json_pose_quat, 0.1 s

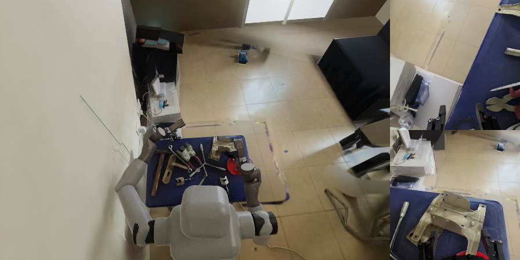R 468 -229 149, 80 13 -58, 16 -99 0, 70. L 624 121 119, 42 -41 -81, -86 -46 -22, 48. Camera -83 26 1348, 51 -2 -86, -6 -100 -2
{"right": {"position": [0.468, -0.229, 0.149], "rotation": [0.036, -0.887, -0.072, -0.455], "gripper": 0.070}, "left": {"position": [0.624, 0.121, 0.119], "rotation": [0.061, 0.798, -0.517, 0.304], "gripper": 0.048}}

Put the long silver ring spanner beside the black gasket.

{"left": {"position": [0.618, 0.122, 0.121], "rotation": [0.064, 0.738, -0.616, 0.266]}}
